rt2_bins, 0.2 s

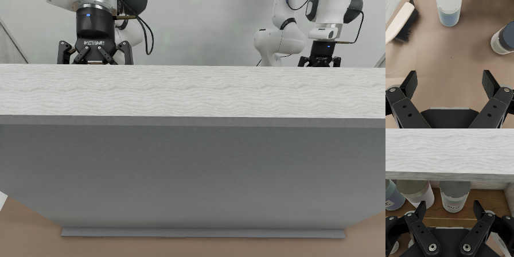R 705 -231 539, 79 2 -61, 3 -100 1, 87. L 372 448 273, 47 0 -88, 0 -100 0, 88. Camera 1055 -30 879, -60 0 -80, -1 100 1

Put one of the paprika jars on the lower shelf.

0 122 147 104 127 139 154 0 128 128 128 128 128 128 0
